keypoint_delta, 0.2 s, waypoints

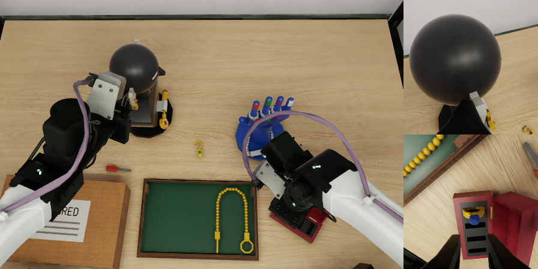R 191 790 180, 2 100 3, 62 -4 78, 24. L -150 647 367, 35 37 86, 93 1 -38, 0. Camera 871, 1 92 40, 100 -1 0

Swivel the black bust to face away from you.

R500500500502499504497500497 L501502501500504498500504498
